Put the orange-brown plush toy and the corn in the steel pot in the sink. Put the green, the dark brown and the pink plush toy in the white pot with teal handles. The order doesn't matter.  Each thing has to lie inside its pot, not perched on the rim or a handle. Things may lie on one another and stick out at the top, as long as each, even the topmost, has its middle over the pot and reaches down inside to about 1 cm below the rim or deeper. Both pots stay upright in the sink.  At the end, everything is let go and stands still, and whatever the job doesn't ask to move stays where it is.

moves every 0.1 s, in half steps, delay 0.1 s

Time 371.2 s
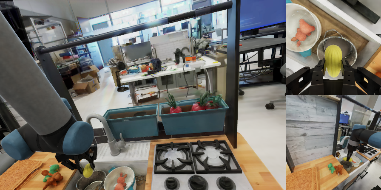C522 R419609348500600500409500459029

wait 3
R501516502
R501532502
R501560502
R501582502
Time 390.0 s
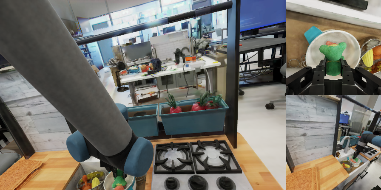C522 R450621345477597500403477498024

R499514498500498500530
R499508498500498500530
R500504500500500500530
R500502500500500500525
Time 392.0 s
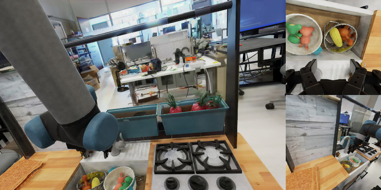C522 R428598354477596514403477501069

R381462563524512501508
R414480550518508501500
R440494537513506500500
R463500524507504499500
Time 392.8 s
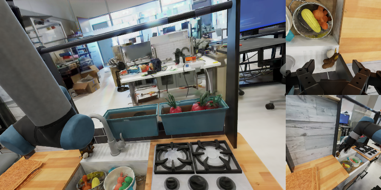C522 R410594364478594527403476505078

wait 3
R497514505500496500500
R496526511501490502500
R491548517501486502500
R487566523501484502500
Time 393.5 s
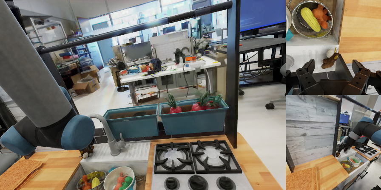C522 R409595365478594528403476503078

R485572522501486502500
R483572521501490502500
R484564518500494500500
R486556514
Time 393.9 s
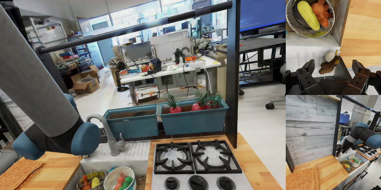C522 R408603367476593527403476498078

R489542511
R491532507
R494522505500498500460
R497514502500498500460
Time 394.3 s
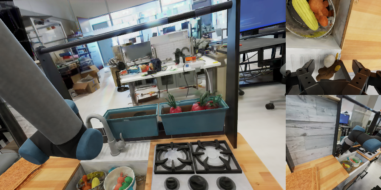C522 R406609369476593527403476497078

R498508501500500500460
R499504498
R499504498498500501460
R499502498498500501460
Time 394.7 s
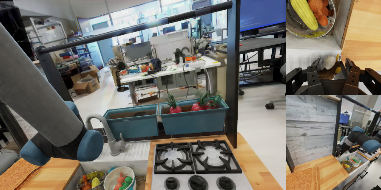C522 R406610369476593527403476496044

R500502500498500501462
R500502500500500500462
R500500500500500500471
R500500500500500500478
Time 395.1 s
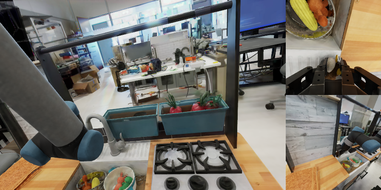C522 R406610369476593527403476497022

R500500500500500500478
R500500500500500500478
R503488490
R504478482
R520460464498502497490
R534444450495506497490
R573448435487514490490
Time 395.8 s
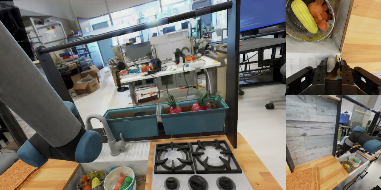C522 R406609366476594526403476497022

R607456423478522485490
R644470415470530478490
R671482406463536473490
R675496408461538472490
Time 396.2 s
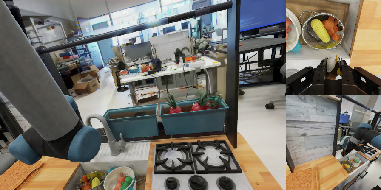C522 R417604357483597519402481506022

R673506412461538472490
R642526429467532478490
R614542444475526481490
R577544465483516488490
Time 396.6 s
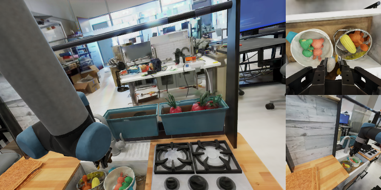C522 R437606346495600505403494523022

R547546479491510492490
R526534487495506497490
R513522494
R508512497
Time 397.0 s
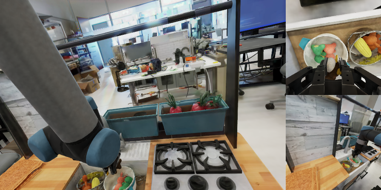C522 R444611343499600500404499528022

R504506499
R504502499
hold
hold
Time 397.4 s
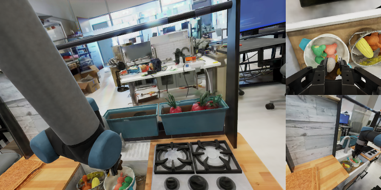C522 R444612343499600500404500529022

hold
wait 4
R504506489500486500490
R510512480500474500490
R513530472500464500490
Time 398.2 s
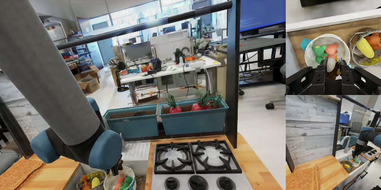C522 R445612343500600500404500528022

R515546468500460500490
R512554473500468500490
R509556483500478500490
R505548491502486499490
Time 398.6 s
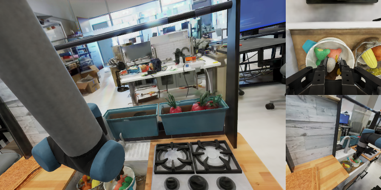C522 R447617339500600500401500514022

R502538496502494499490
R500526497500496500519
R500516500500498500519
R500508500500500500519
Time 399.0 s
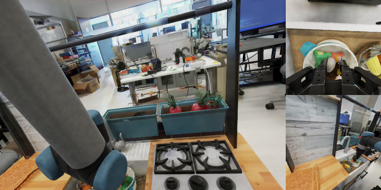C522 R447621338500600500400500510022

R500504500500500500519
R500502500500500500516
hold
hold
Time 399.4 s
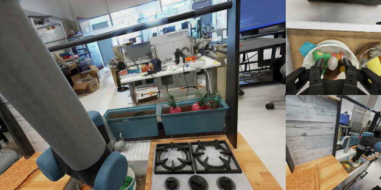C522 R447622338500600500400500510041

hold
R500484500
R500466500
R498426501
R498390504
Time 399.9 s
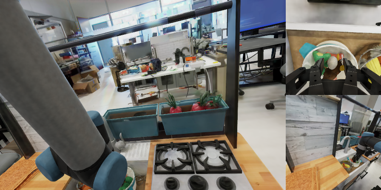C522 R447621338500600499400500510041

R481356512502502499515
R465330517502502499515
R447324524502504499532
R433326528502504499532
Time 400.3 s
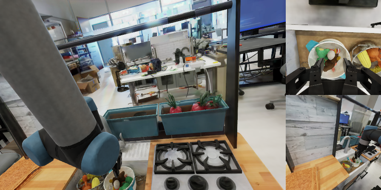C522 R445607338500600499401500510046

R431344526502504499530
R436364525502504499526
R448394521502504499518
R461420518502502499513
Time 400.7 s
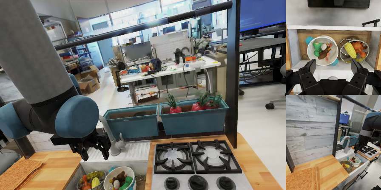C522 R437588341500600499401500512076

R474446513502502499506
R485466510
R491478507
R495486507
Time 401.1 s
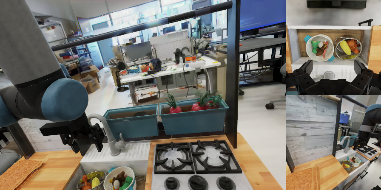C522 R433582342500600499401500513085

R498490507
R499490506
R499492506
R501494504
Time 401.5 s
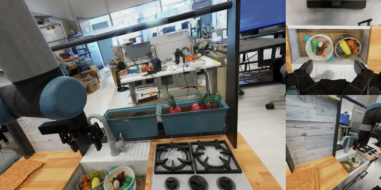C522 R433581342500600500401500513085

R500496503
hold
hold
hold
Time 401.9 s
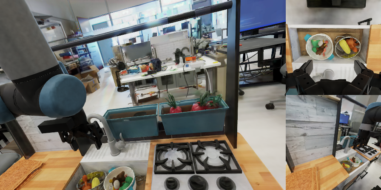C522 R433580343500600500401500513085

hold
hold
hold
hold
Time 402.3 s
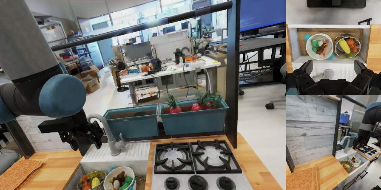C522 R433580343500600500401500513085

hold
hold
hold
hold
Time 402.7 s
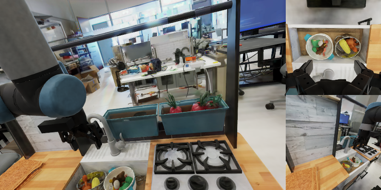C522 R433580343500600500401500513085

hold
hold
hold
hold
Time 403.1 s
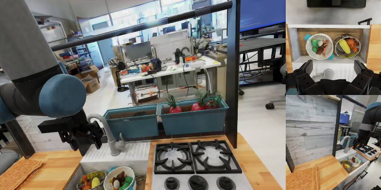C522 R433580343500600500401500513085

done
